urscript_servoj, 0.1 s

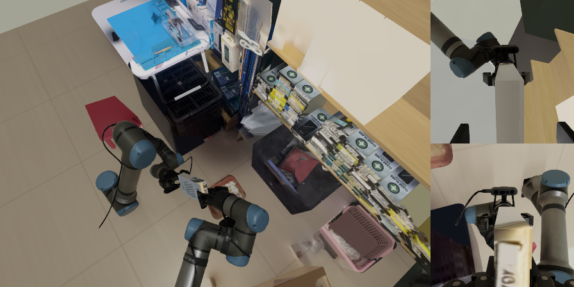R joints -52 -83 -92 -73 135 146, 358 -34 488, -24 71 -66, -94 -1 34, 32. L joints -83 -121 -131 150 46 80, 316 97 365, 24 -70 68, 94 0 -33, 88. Camera 249 -277 1462, 26 36 -90, 82 -57 0
servoj([-0.9113, -1.4430, -1.6017, -1.2769, 2.3602, 2.5443]) # right
rq_move(161) # right
servoj([-1.4547, -2.1050, -2.2929, 2.6160, 0.7974, 1.3918]) # left
rq_move(0) # left

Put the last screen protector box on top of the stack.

servoj([-0.9181, -1.4416, -1.5882, -1.2939, 2.3631, 2.5362]) # right
rq_move(255) # right
